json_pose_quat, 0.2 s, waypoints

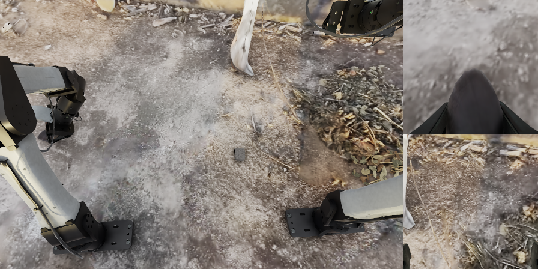R 436 -371 292, 72 -10 -68, -13 -99 0, 98. L 308 500 34, -28 70 -66, 93 35 -3, 37. Camera -22 23 617, 46 -2 -89, -6 -100 -1
{"right": {"position": [0.436, -0.371, 0.292], "rotation": [0.026, 0.915, -0.062, 0.398], "gripper": 0.098}, "left": {"position": [0.308, 0.500, 0.034], "rotation": [0.348, -0.522, -0.746, -0.225], "gripper": 0.037}}

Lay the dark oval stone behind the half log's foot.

{"left": {"position": [0.323, 0.457, 0.076], "rotation": [0.322, -0.582, -0.701, -0.258], "gripper": 0.000}}
